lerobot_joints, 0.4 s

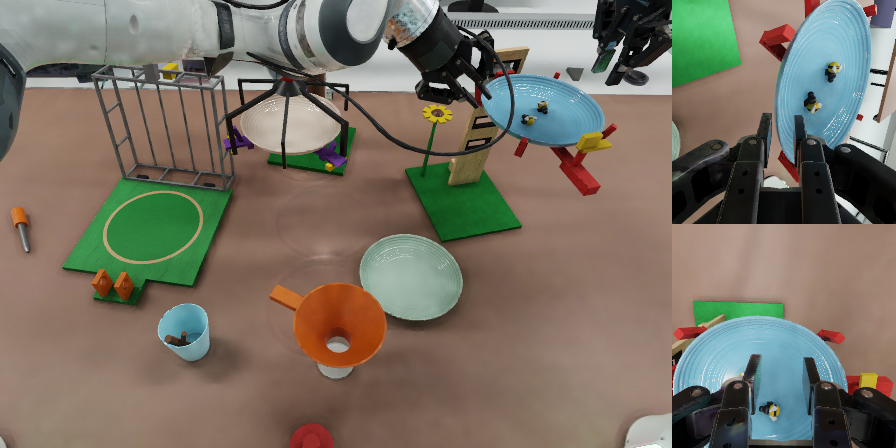R joints -41 -23 43 -118 15 102 75, 470 -440 382, 0 0 -100, -97 -25 1, 30. L joints -44 43 -20 -66 -19 148 -44, 468 -250 337, 6 -72 -69, 5 -69 72, 17. Camera -134 6 728, 65 -4 -76, -2 -100 3
{"right_j1.pos": -41.3, "right_j2.pos": -22.6, "right_j3.pos": 43.5, "right_j4.pos": -118.4, "right_j5.pos": 14.6, "right_j6.pos": 101.9, "right_j7.pos": 74.9, "right_grip.pos": 35, "left_j1.pos": -44.3, "left_j2.pos": 42.9, "left_j3.pos": -19.6, "left_j4.pos": -66.0, "left_j5.pos": -18.6, "left_j6.pos": 147.7, "left_j7.pos": -44.5, "left_grip.pos": 20}

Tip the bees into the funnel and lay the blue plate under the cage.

{"right_j1.pos": -41.3, "right_j2.pos": -22.6, "right_j3.pos": 43.5, "right_j4.pos": -118.4, "right_j5.pos": 14.6, "right_j6.pos": 101.9, "right_j7.pos": 74.9, "right_grip.pos": 35, "left_j1.pos": -45.4, "left_j2.pos": 43.9, "left_j3.pos": -18.1, "left_j4.pos": -64.1, "left_j5.pos": -17.6, "left_j6.pos": 145.9, "left_j7.pos": -46.3, "left_grip.pos": 19}
